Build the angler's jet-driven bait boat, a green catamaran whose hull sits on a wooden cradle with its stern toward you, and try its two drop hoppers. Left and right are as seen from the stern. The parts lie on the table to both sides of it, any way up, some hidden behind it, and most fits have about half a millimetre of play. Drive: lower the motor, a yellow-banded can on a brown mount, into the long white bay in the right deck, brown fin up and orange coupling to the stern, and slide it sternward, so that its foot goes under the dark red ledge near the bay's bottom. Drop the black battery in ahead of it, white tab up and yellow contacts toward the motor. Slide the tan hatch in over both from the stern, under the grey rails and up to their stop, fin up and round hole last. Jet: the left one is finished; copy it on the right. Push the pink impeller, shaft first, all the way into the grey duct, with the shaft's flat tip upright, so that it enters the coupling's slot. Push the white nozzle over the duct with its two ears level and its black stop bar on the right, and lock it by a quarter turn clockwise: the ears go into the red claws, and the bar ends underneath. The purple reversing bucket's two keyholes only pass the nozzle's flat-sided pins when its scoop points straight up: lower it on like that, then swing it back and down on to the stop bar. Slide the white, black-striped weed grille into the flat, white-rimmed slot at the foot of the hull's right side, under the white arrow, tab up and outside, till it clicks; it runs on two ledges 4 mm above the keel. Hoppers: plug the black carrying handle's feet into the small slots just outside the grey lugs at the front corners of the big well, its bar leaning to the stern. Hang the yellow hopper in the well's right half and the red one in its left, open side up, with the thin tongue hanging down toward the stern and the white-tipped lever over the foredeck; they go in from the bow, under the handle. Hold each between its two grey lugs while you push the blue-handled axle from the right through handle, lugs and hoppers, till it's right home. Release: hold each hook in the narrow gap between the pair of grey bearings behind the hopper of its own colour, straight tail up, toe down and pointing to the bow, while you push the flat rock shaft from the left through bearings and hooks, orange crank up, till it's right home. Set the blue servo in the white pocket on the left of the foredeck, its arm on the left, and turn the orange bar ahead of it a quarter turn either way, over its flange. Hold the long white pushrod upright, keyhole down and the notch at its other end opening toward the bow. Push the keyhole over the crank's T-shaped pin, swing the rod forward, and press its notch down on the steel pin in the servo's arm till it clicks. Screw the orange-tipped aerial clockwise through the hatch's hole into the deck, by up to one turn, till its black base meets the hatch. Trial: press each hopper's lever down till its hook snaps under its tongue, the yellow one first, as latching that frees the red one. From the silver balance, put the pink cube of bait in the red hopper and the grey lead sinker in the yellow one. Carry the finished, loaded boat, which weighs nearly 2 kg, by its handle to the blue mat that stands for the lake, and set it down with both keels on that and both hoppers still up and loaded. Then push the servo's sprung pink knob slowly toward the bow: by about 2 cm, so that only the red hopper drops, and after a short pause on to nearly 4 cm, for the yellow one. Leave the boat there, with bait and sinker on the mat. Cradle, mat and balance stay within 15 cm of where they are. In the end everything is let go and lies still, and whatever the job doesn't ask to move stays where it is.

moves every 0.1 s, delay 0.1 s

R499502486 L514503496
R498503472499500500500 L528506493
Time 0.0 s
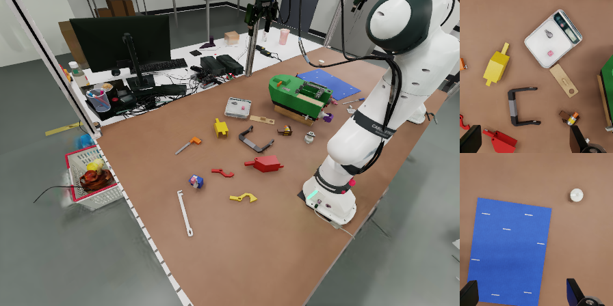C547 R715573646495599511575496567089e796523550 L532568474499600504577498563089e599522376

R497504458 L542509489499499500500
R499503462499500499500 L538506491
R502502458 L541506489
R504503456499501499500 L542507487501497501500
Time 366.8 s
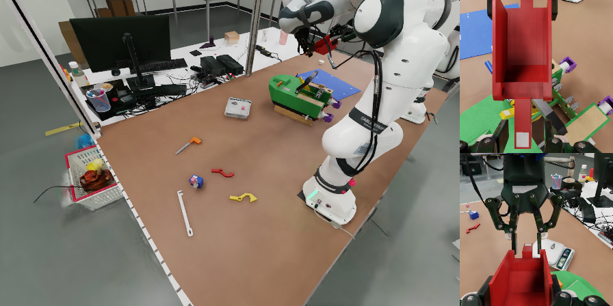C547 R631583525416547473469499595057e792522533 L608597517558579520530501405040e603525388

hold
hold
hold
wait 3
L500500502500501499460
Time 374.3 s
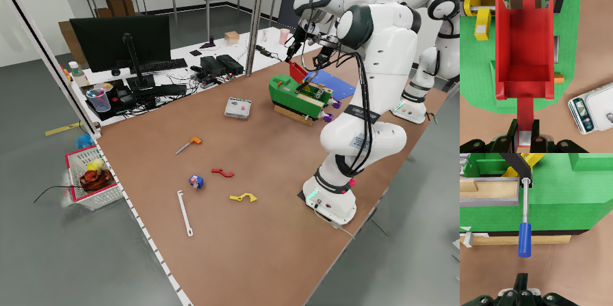C547 R654647574460574446419499559000e762536545 L590616538480598508441494420016e608538412

hold
L500501502
L500501502
L503510501499500501490
L505518500497500502490
L505517501
L505519502
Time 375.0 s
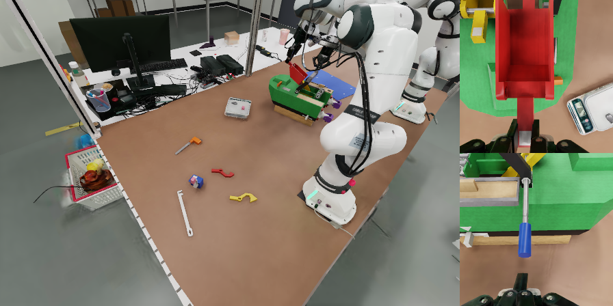C547 R654647574460574446419499559000e762536545 L590618537479598506440492420016e609538412

L504518502
L503515502
L503512503
L503508504
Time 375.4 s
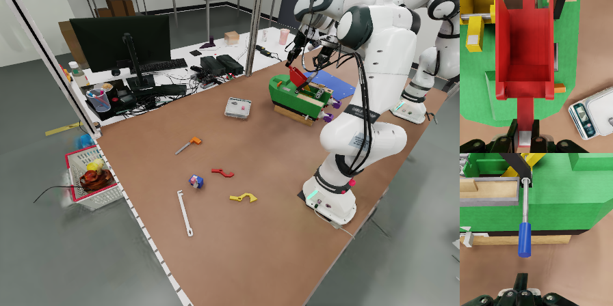C547 R655647574460574446419499559000e762536545 L592622537478597505439491422016e609539413

L503505505
L502505504502497500490
L501506502503497499490
L500508500504497497490
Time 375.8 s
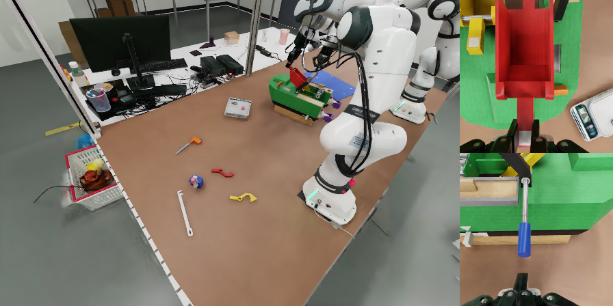C547 R654647574460574446419499559000e762536545 L593624537478597506438491422016e609539413

L499509496505496496490
L499509493506496495490
L499509490506496494490
L500507489504496494490
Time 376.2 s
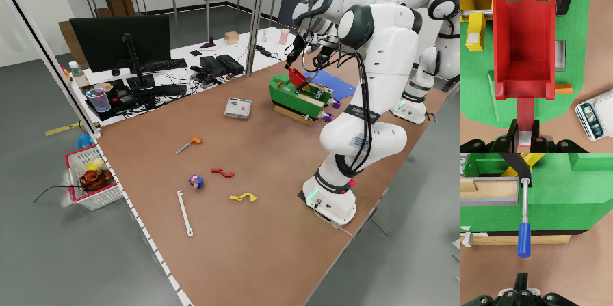C547 R654647574460574446419499559000e762536545 L592626538479597511438495422016e609537411

L502505490503496495490
L503503492501496496490
L504503494501497496490
L504502496500497497490
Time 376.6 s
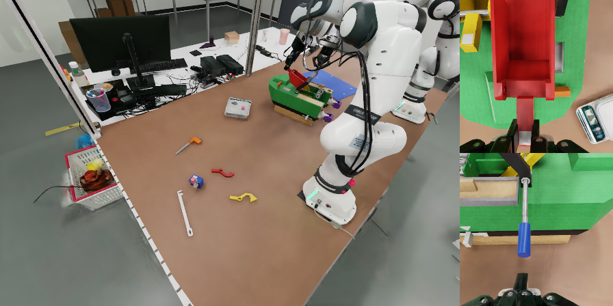C547 R654647574460574446419499559000e762536545 L591626536481597513438499421016e608535409

L504502497500497497490
L503501498500497497490
L503500499501498498490
L503499500
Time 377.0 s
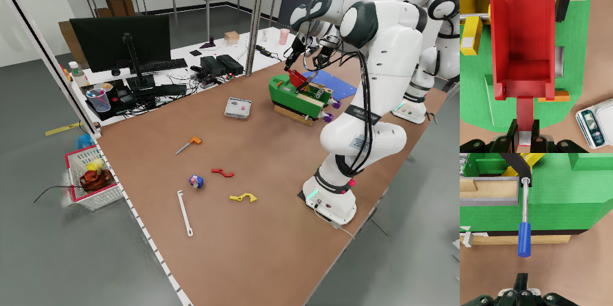C547 R654647574460574446419499559000e762536545 L591627535483598513440500420016e608535408

L502498500
L502498500
hold
hold
